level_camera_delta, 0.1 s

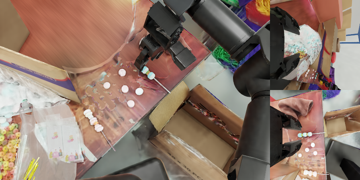R 112 783 362, -5 100 -4, -75 -7 -66, 44. L -498 594 -55, 4 58 81, 100 0 -5, 82. Camera 863, 8 95 31, 100 -9 0

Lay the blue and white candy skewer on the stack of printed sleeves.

R496501500505489494498
